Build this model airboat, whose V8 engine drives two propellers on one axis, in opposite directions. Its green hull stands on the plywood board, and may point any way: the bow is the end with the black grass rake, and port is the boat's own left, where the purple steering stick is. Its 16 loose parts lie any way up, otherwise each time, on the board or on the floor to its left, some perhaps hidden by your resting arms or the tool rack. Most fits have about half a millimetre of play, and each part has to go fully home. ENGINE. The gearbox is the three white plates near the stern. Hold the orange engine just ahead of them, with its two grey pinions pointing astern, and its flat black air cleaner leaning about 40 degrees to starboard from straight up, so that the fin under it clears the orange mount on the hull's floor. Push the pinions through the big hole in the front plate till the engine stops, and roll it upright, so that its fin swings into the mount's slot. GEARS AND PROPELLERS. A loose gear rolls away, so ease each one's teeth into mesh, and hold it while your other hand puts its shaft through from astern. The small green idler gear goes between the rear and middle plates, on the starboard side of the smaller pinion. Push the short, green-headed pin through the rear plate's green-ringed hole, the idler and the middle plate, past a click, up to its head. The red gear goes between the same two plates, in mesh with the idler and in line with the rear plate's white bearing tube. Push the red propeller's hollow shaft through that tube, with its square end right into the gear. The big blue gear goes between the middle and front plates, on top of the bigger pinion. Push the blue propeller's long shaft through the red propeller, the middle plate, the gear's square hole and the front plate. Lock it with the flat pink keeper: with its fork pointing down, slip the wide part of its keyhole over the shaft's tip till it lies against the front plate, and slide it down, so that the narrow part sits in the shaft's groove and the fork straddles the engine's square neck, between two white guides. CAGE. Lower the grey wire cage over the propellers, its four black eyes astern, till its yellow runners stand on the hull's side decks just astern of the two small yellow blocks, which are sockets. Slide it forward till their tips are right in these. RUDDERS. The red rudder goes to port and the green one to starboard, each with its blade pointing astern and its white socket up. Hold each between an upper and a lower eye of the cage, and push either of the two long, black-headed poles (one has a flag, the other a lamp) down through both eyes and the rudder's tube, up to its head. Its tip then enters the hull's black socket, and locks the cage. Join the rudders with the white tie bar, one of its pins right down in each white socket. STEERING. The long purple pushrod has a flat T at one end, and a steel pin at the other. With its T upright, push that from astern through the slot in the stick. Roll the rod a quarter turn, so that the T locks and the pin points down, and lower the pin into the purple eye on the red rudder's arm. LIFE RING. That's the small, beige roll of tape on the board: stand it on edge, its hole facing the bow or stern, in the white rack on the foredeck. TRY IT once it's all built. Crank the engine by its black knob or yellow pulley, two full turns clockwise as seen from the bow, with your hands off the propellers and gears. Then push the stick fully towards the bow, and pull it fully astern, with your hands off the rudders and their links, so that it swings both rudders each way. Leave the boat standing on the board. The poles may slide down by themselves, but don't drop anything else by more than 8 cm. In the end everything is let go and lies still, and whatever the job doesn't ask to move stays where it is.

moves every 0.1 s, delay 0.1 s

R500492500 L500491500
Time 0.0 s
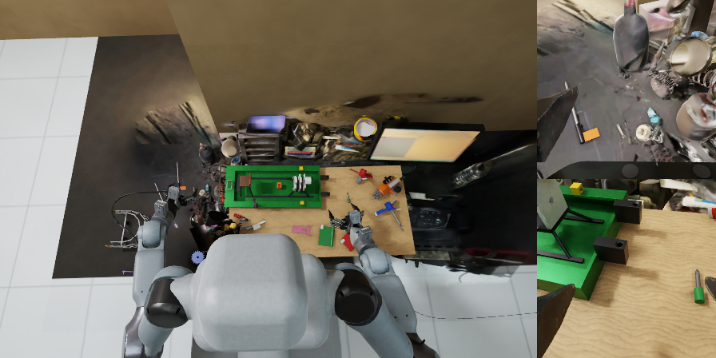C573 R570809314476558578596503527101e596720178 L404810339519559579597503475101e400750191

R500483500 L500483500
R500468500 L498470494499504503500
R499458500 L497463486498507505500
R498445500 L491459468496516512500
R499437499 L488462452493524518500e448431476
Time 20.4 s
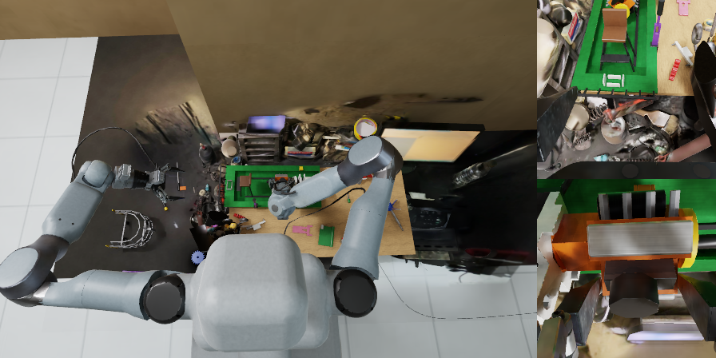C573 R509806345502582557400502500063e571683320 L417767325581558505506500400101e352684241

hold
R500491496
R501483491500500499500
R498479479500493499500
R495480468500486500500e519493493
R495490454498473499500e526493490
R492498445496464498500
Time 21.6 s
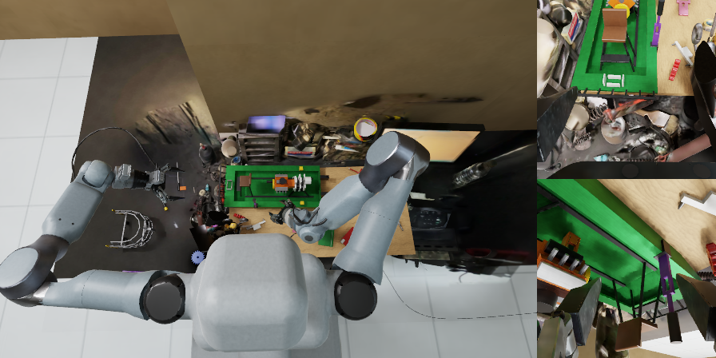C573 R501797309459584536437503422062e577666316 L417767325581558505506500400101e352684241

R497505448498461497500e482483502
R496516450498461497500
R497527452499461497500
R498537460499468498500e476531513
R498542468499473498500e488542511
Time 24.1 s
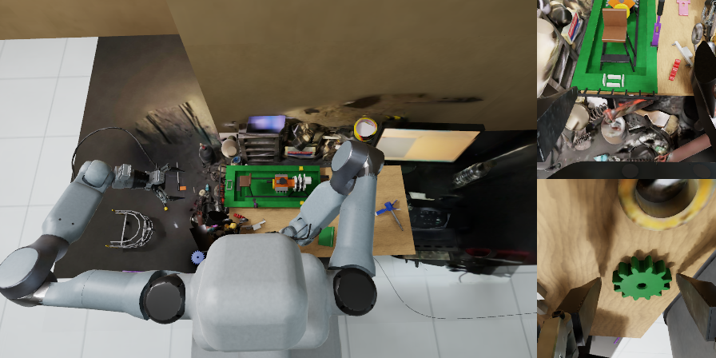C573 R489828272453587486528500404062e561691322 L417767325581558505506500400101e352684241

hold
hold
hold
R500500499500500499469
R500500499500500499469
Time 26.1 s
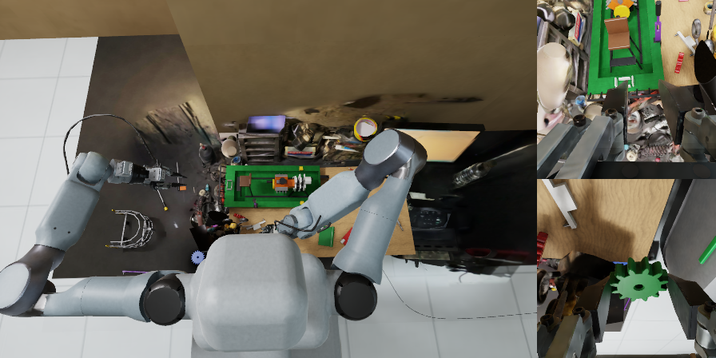C573 R484790274449585485521495402045e577662315 L419754325572569507496514401024e351684233

R481428509496505506490 L508481501510507508500
R476430516496507507490 L510483500513509510500
R473432520496508508490 L513483500516511512500
R465447531495511512490 L519486501523516514500
R457462542493514516490 L522491501529520517500
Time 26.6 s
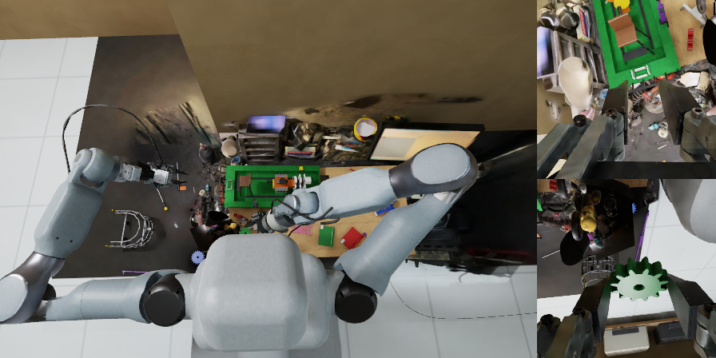C573 R473756281437576484509487401045e591645300 L423746326559579515475535410024e352685229

R456482554491516520490 L525494499530522515500
R457495561492517522490 L526496498530524514500
R467512566493517521490 L525500498527524511500
R474521567494515521490 L526502496525524508500
R485523562496513518490 L521503496521521506500
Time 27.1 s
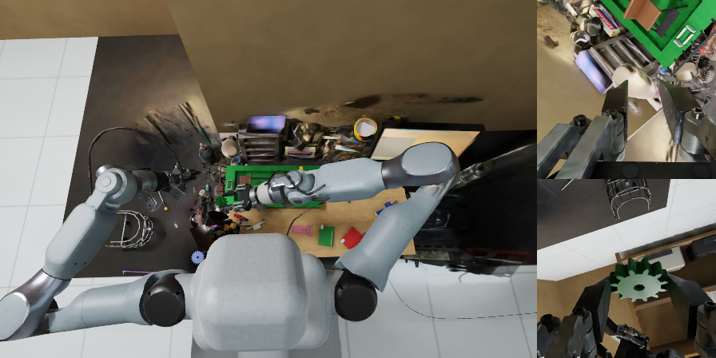C573 R452750309411545498489474404045e593662306 L433745328550578538434562458024e352688221

R491520557498512516490 L520502495517519504500
R496510542499508513490 L515499498511514502500
R499505530500505509490 L510499498507509501500
R500501517501503504490 L505499500504504500500
R500501506 L502500498
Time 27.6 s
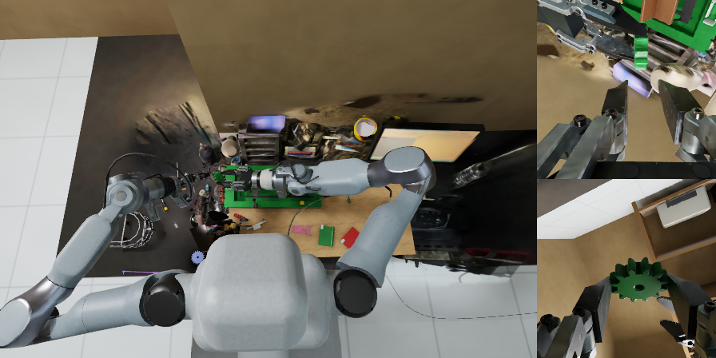C573 R449756331403523511482468407045e592682310 L440745328556571543424565492024e353689217

hold
hold
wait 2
L503504503
L504508506
L507513508
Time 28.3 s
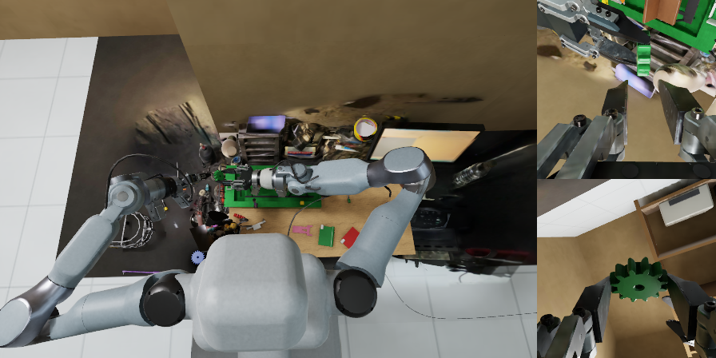C573 R449756332403523511482468407045e591682310 L441745328557570543424565493024e353689218

L508515510499501500500
L510516508
L509516509
L507512505
L504509503
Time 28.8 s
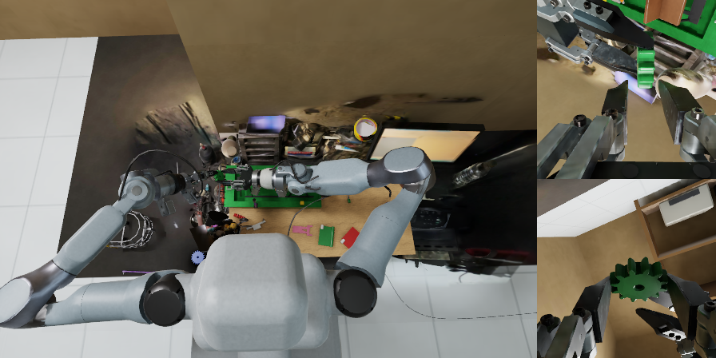C573 R449756332403523511482468407045e591682310 L446752333557570542424565494024e352686228

L502505503
L501502501
hold
hold
hold
L499501500500500500475
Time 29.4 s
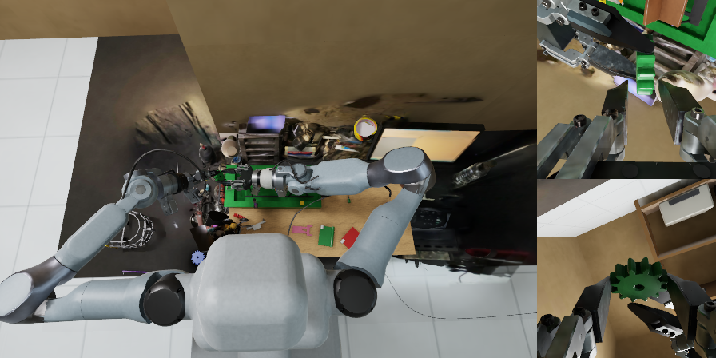C573 R449756332403523511482468407045e591682310 L447753333557571542424565494024e351685230

L499501500499500500475
L499500500499500500486
L500500500500500500488
L500500500500500500488
L500500500500500500488
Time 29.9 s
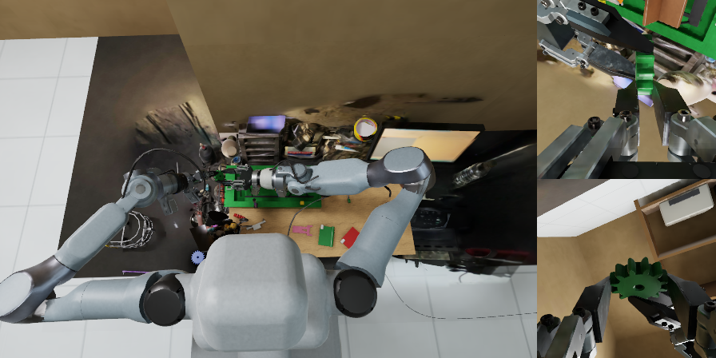C573 R449756332403523511482468407045e591682310 L447754333557571542424565493012e351685230

R500500500500500500514
R500500500500500500508
R500500500500500500505
hold
hold
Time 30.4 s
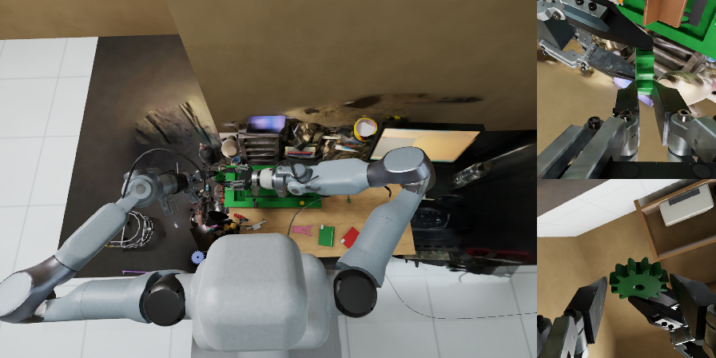C573 R449756332403523511482468407053e592682310 L447754333557571542424565493012e351685230

hold
R504500500 L497501501
R507499499 L494501501
R510499500 L492501501
R511499499 L493501501
R507500499 L496501501
R502500499 L498501501
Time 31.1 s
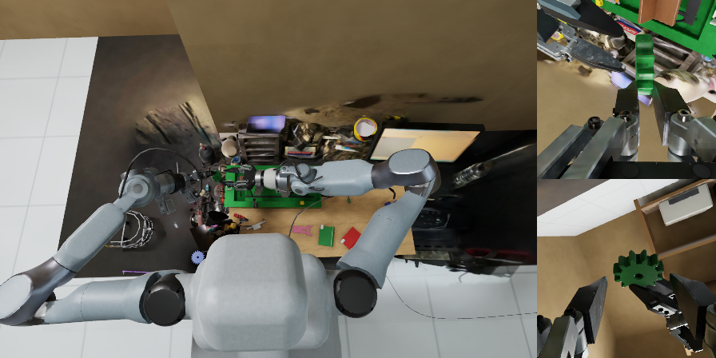C573 R452755331403522511482468407053e594681308 L444754334557571541424565493012e352685229

hold
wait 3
Le500504498
Le501511496
Le502521495
L501498501e503532495
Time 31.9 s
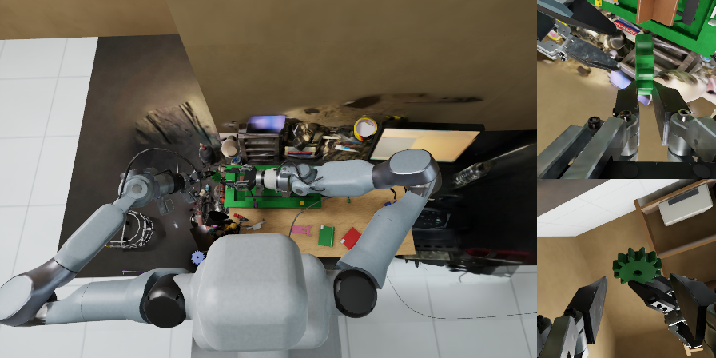C573 R453755331403522511482468407053e595681308 L444754333557571541424565493012e352688228

L502499501e505542495
L505498501e507548496
L507497501e509547499
L507496502e509540501
L505497501e510536502
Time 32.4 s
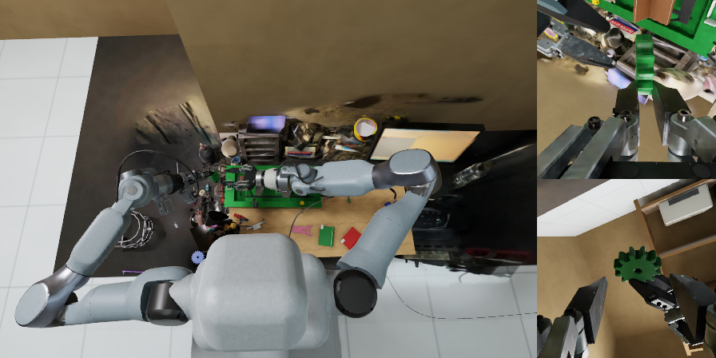C573 R453755331403522511482468407053e595681308 L442755333556571542424565492012e354704225

L506498501
L506498501
L506499500
L504500500
L502500500
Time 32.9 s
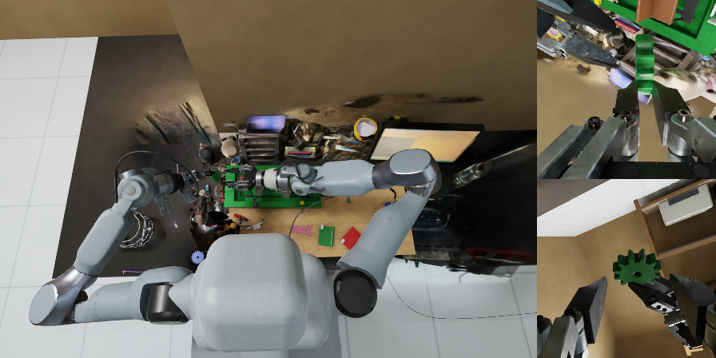C573 R453755331403522511482468407053e595681308 L443754334557571542424565493012e356711225

hold
hold
hold
hold
hold
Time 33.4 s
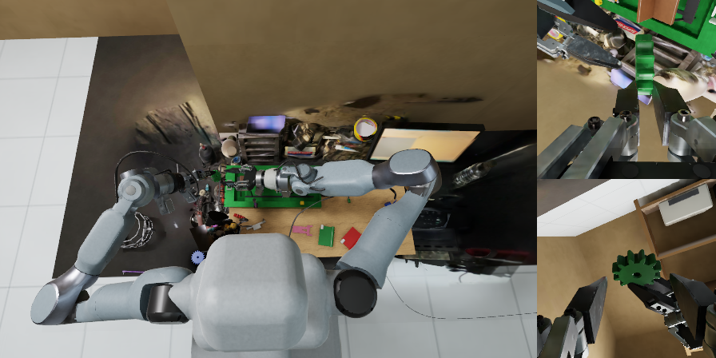C573 R453755331403522511482468407053e595681308 L444754334557571542424565493012e357712225

R509505500499502498482
R517509499499504497482
R532515497498508495487
R543520494497510494500
R555525492496513492500
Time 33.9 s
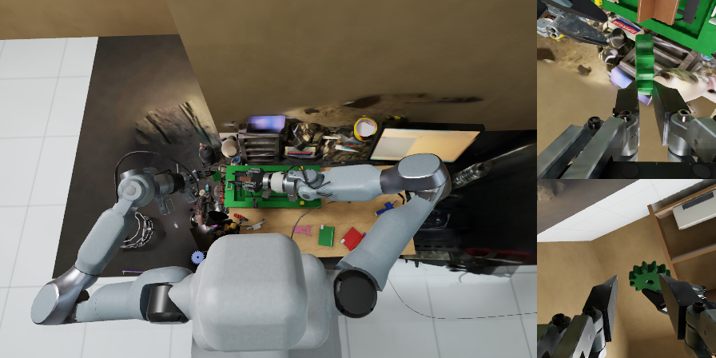C573 R462760331406528519472468410035e601680302 L444754334557571542424565493012e357712225

R562528491496514491500
R564529490495515491500e539499454
R564529491495515491500e535501452
R564528491495515491500
R564529492496515491500
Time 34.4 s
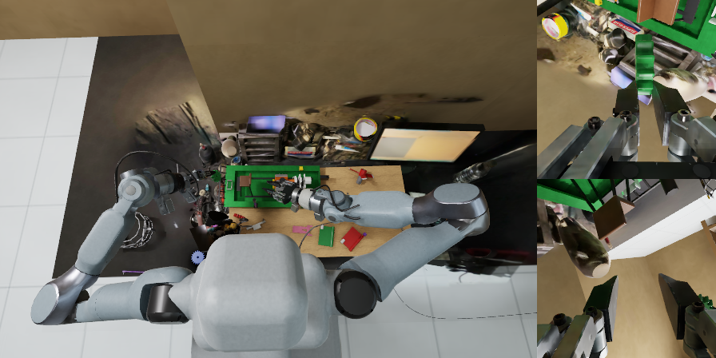C573 R496775327420545540444469423035e619679281 L444754334557571542424565493012e357712225

R564529492496515491500
R565530492495516491500
R564529493496516491500
R564529493496515491500
R565529494496515491500
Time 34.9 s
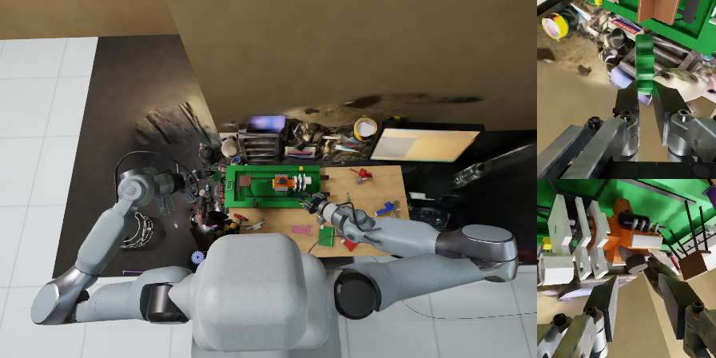C573 R529790323443561555420475445035e629680254 L444754334557571542424565493012e357712225

R568530496496516490500
R569530495496516490500
R568530495497516490500
R569531494496516490500
R568532492496515490500
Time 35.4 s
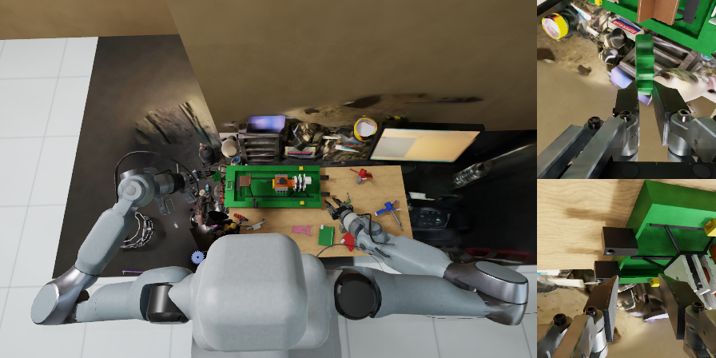C573 R563805319472572563405488471035e631684234 L444754334557571542424565493012e357712225

R561528493496514491500
R552525494496512492500e500499511
R533519497498507495500
R519516499500503497500
R508509500
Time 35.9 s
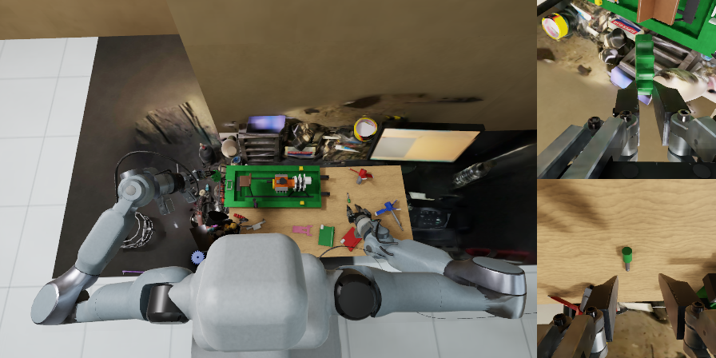C573 R587817316493578562400498491035e631683238 L444754334557571542424565493012e357712225

R504505497e499499506
R502502498e501501494
R502500501
R502500501
hold
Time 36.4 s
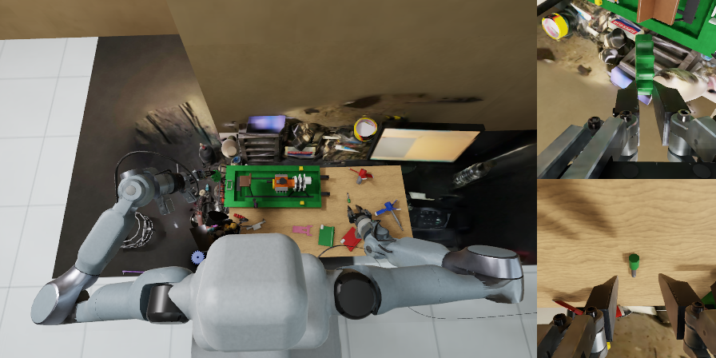C573 R588818316494578562400500491035e631682245 L444754334557571542424565493012e357712225

hold
hold
hold
L500500503499495499490
L501501507498491497490
L503502510496485495490e496490503
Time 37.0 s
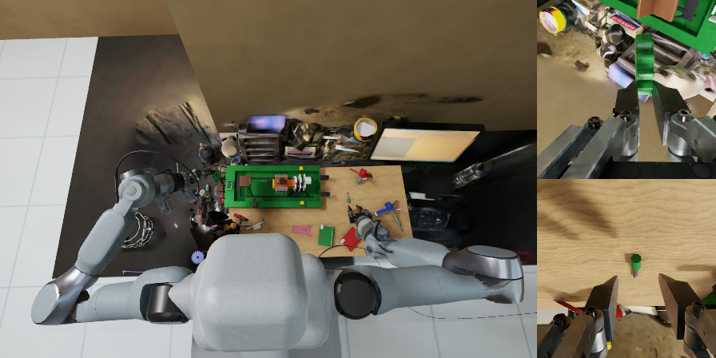C573 R589818316494578562400500491035e631682245 L444754335556570544426566489012e357713225

L502503513494479493490e497492506
L504501513491475492490
L508499514488473489490
L520496515484474487490
L529496515481475486490
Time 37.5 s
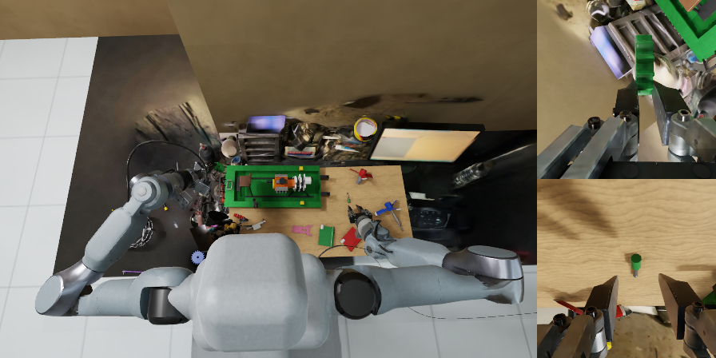C573 R589818316494578562400500491035e631682245 L446755342544572553451569447012e359716233

L549494515482485487490
L563495514483494487490
L569497513486503491490
L568499512490509495490e532502568
L567507510494514500490e529490564
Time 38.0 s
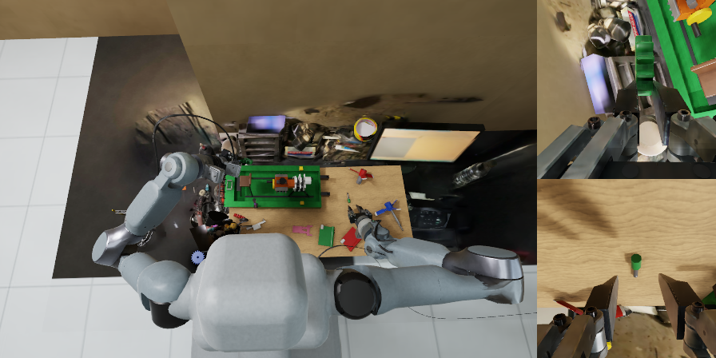C573 R589818316494578562400500491035e631682245 L475754346552578536473555421012e377736265

L564514510497518505490
L564523506500522509490
L562528507503524512490
L558536506507526517490e544473554
L554540508510527520490e546464553
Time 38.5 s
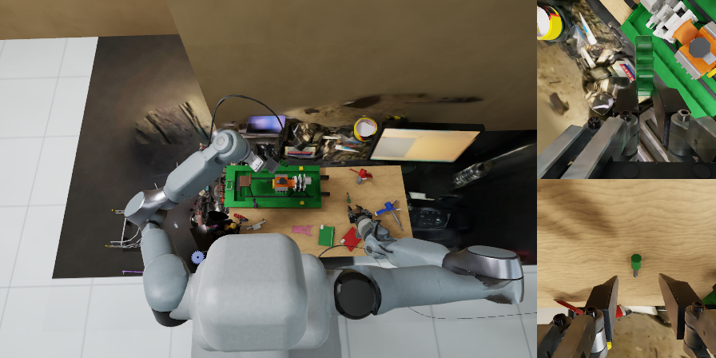C573 R589818316494578562400500491035e631682245 L509764349550585516438549439012e399732294

L540545512514526524490
L532546515517524525490
L522545514518521525490e548472527
L516543514519519524490e546471523
L509537514516515520490
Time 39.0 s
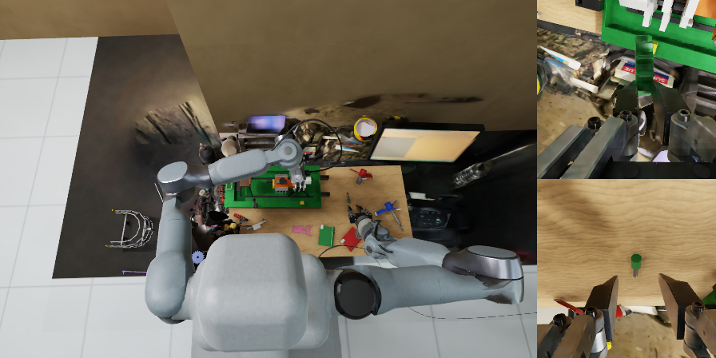C573 R589818316494578562400500491035e631682245 L528785355521594527404525487012e425719313

L507532510512511516490
L503525507507506509490
L501521502502502503490e509497502
L498512502e502496502
L499503502
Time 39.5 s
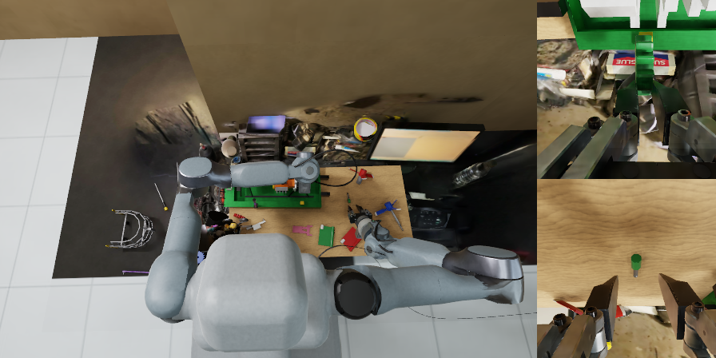C573 R589818316494578562400500491035e631682245 L531798358508592539400508503012e437715316

hold
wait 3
R500502502500500500492
R500505504500501500492
R499511510500501500494
R498517513
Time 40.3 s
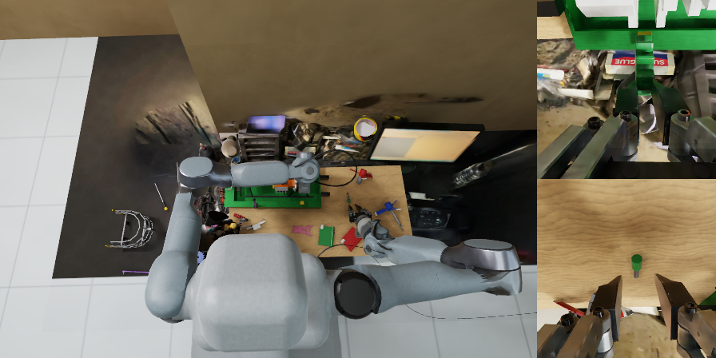C573 R589820317495578562400499493028e630682251 L531799358508592539400507503012e437714316

R498518514
R500518512
R500513509
R500509507
R500504503
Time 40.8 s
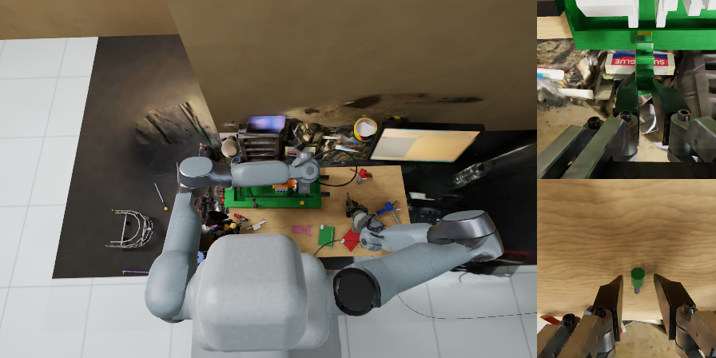C573 R588828323495578562400499493027e625685268 L531799358508592539400508503012e437714316

hold
hold
hold
R500500500500501500473
R500500500500501500473
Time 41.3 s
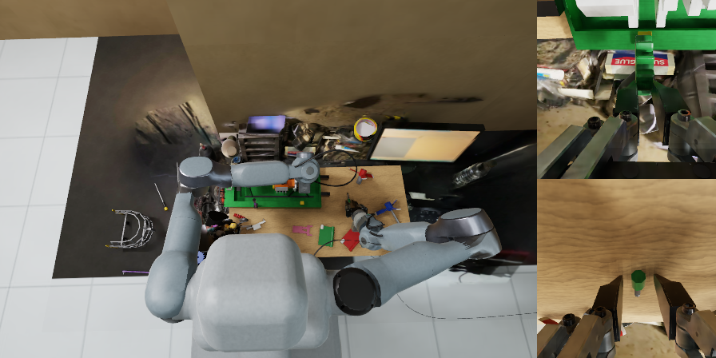C573 R588828324495578562400500493021e625686269 L531799358508592539400508503012e437714316

R499500500500500500484
R499500500500500500490
R499500500500500500490
R499500500500500500490
R500492499
R500483499
R496474502500495500490
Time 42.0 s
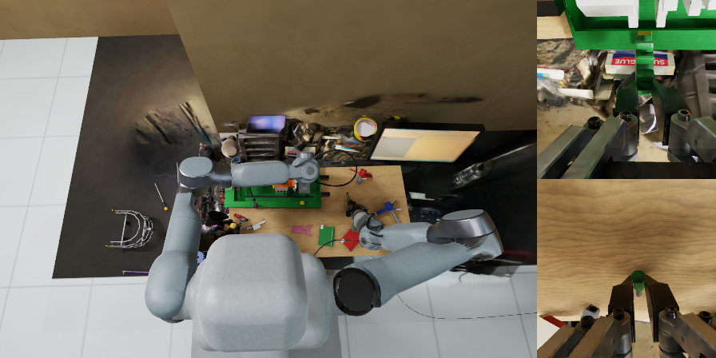C573 R588826323495578562400500493010e626685267 L531799358508592539400508503012e437714316

R488469506500489501490
R477476516501478502490
R467484523502468503490
R470489526502464501490
R473491525502464501490
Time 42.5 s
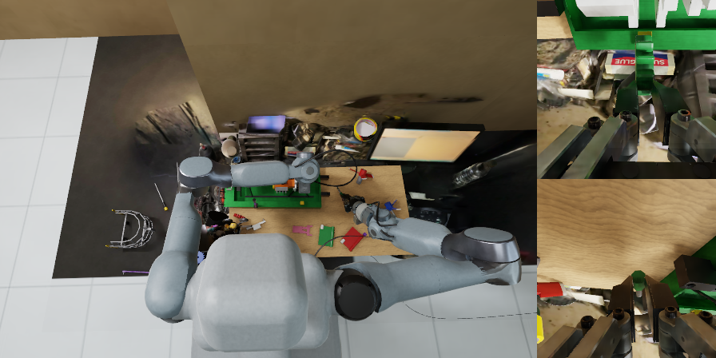C573 R575815329468577555411496454010e628678257 L531799358508592539400508503012e437714316

R473491525502464501490
R472491525502464501490
R472492525502464500490
R473493526502464500490
R477494524502469501490
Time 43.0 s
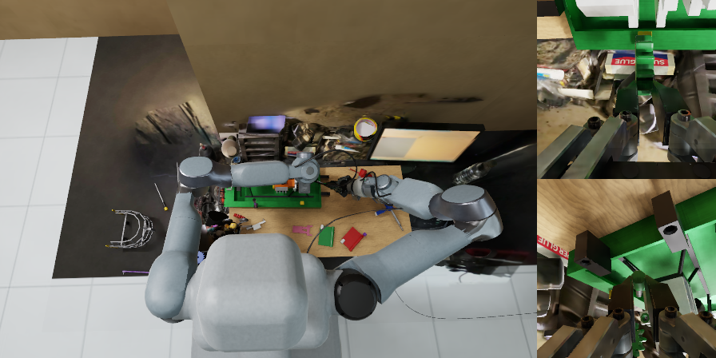C573 R556810340437574523461495408010e618674282 L531799358508592539400508503012e437714316

R481495522502474501490
R488498515502482500490
R492498513502487499490e492512510
R498500506500494499490e500509501
R500499507
